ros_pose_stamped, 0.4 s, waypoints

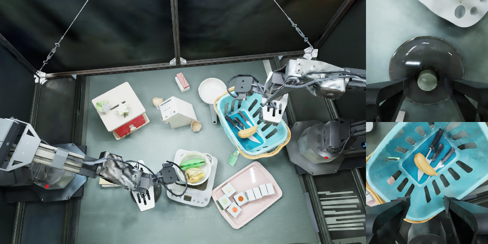R 80 -251 203, 1 0 -100, 94 -35 1, 44. L -92 162 31, 0 1 -100, -98 -22 -1, 47. Camera -202 22 878, 38 -2 -93, -9 -100 -2
right_pose: {position: {x: 0.0799, y: -0.2512, z: 0.2033}, orientation: {x: 0.822, y: 0.570, z: 0.006, w: 0.002}}
right_gripper: {position: 0.0445}
left_pose: {position: {x: -0.0917, y: 0.1617, z: 0.0314}, orientation: {x: -0.782, y: 0.624, z: 0.001, w: 0.005}}
left_gripper: {position: 0.0466}

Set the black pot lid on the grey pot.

right_pose: {position: {x: 0.0793, y: -0.2512, z: 0.2038}, orientation: {x: 0.821, y: 0.571, z: 0.007, w: -0.001}}
right_gripper: {position: 0.0449}
left_pose: {position: {x: -0.0917, y: 0.1617, z: 0.0274}, orientation: {x: -0.782, y: 0.624, z: -0.001, w: -0.003}}
left_gripper: {position: 0.0120}
